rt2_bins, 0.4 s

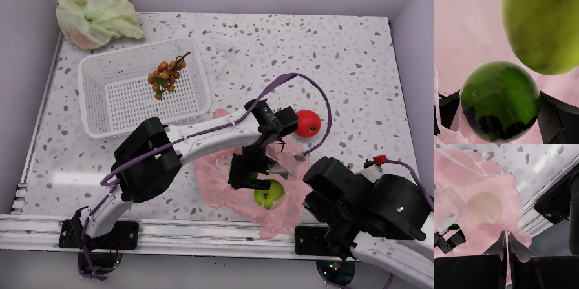R 79 -209 138, 29 1 -96, -78 -57 -24, 1. L 172 -57 27, -27 -5 -96, -95 19 26, 85. Camera -26 -13 798, 34 2 -94, 3 -100 -1

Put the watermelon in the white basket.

0 128 128 128 128 128 128 254 129 128 129 128 129 129 123
